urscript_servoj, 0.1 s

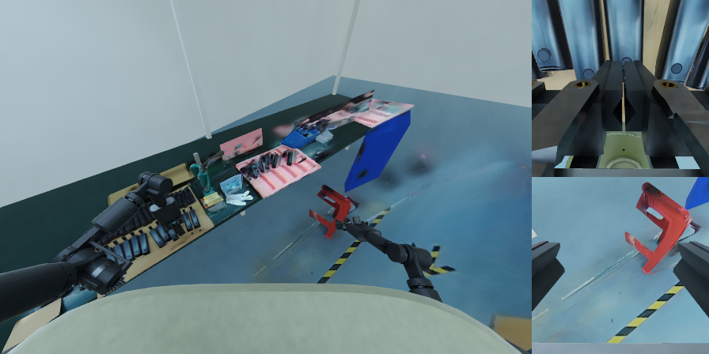R joints -99 77 100 -99 24 44 -14, 608 -411 50, 76 1 -65, 2 -100 1, 78. L joints -123 -80 119 -66 -23 93 -60, 566 431 48, 0 1 -100, 63 -78 -1, 2. Torso joints 185. Base. Camera 116 -1 820, 73 0 -68, 0 -100 0
servoj([-1.7271, 1.3368, 1.7538, -1.7289, 0.4225, 0.7664, -0.2366]) # right
rq_move(0) # right
servoj([-2.1505, -1.3958, 2.0691, -1.1581, -0.3954, 1.6236, -1.0517]) # left
rq_move(250) # left
set_torso([0.185])
set_base([0.000, 0.000, 0.0000])

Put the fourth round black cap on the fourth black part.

servoj([-2.1550, -1.3965, 2.0691, -1.1420, -0.3959, 1.6131, -1.0466]) # left
rq_move(255) # left
set_base([0.000, 0.000, -0.0005])
